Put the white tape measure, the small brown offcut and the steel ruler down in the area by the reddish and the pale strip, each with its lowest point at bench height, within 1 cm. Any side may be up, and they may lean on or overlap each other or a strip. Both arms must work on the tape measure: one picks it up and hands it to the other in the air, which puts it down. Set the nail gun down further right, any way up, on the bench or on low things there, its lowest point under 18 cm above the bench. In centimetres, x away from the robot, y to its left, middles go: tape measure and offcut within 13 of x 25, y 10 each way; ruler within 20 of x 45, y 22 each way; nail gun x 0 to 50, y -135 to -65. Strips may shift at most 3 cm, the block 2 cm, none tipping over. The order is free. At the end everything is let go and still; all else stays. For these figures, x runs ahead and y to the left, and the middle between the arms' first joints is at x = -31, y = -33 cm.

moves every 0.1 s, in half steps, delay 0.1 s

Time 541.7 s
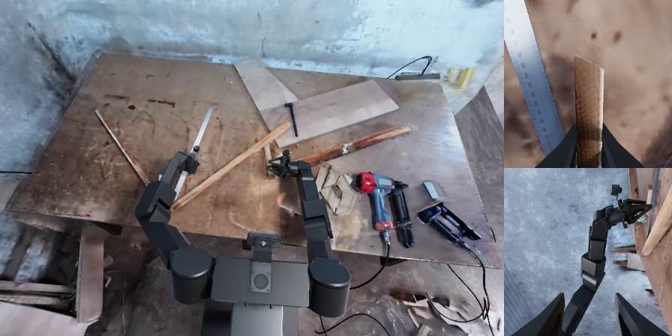C561 R524771407402483505482598488044e584769327 L427809418508598521590502456020e403740336

L509522485494502498523
L509520485496500500505
L507518489
L507510491
L506500500
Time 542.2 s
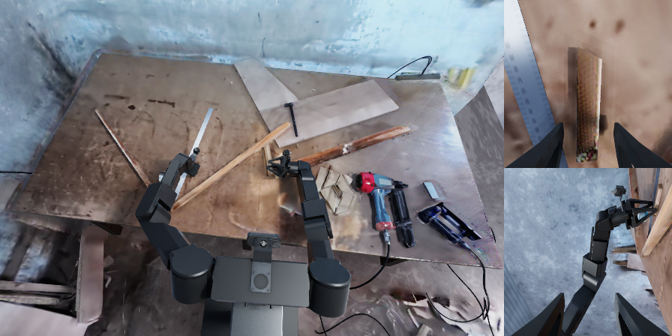C561 R524771407402483505482598488044e584769327 L427812416508598519590501457044e403741335

L502470496
L499444490
L495408488
L473384486
L471390492506500500500
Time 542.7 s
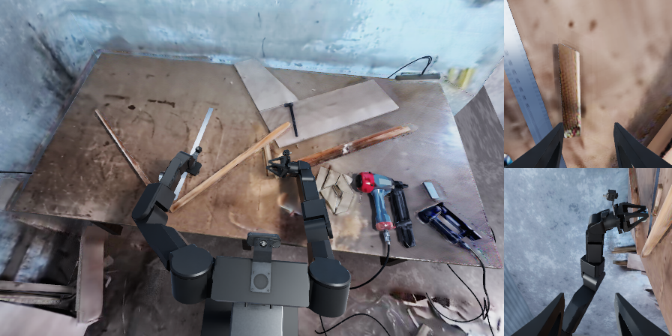C561 R524771407402483505482598488044e584769327 L429803412508599515589500455044e400739333

L486398501508502499500
L492432507508500499500
L491462509508500499500e486474497
L486480507e490480499
L480480505
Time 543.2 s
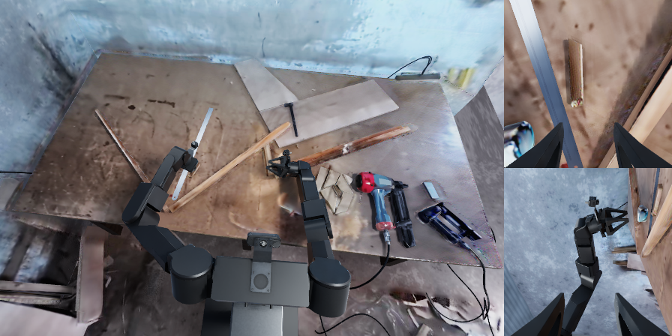C561 R524771407402483505482598488044e584769327 L429790411509598517589500454044e394734330

L482480507
L484480507
L488484507
L494490502
L498496502
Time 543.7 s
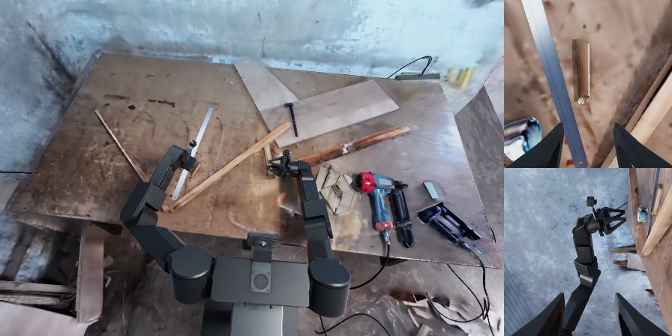C561 R524771407402483505482598488044e584769327 L427788412508598518589501455044e393732330

hold
hold
hold
hold
hold
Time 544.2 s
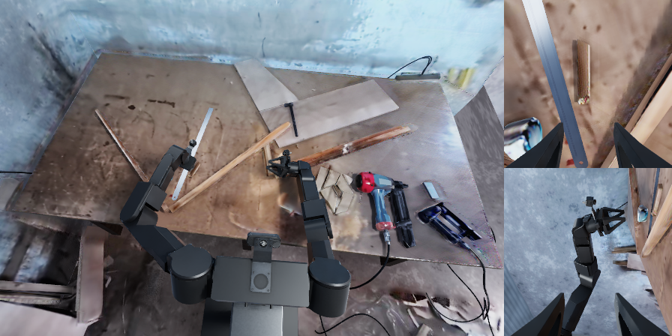C561 R524771407402483505482598488044e584769327 L427788412508598519589501455044e393732330

hold
hold
hold
hold
hold
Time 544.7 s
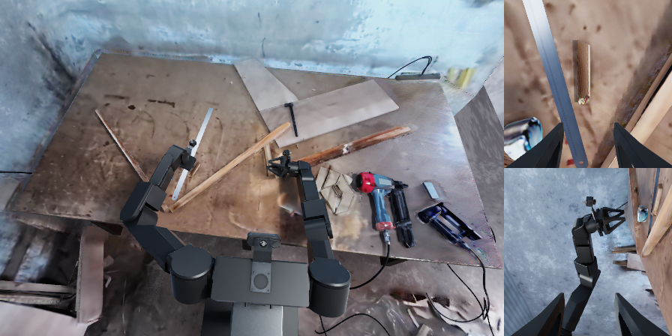C561 R524771407402483505482598488044e584769327 L427788412508598519589501455044e393732330

hold
hold
hold
hold
hold
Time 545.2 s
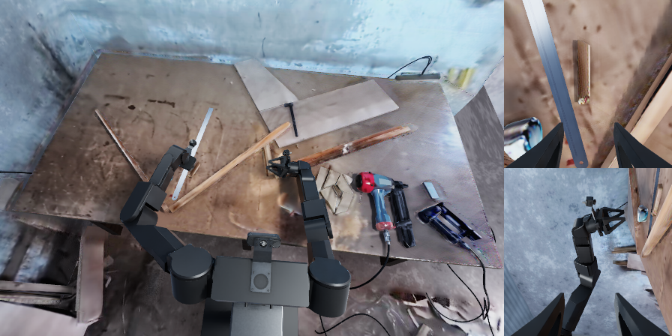C561 R524771407402483505482598488044e584769327 L427788412508598519589501455044e393732330

done
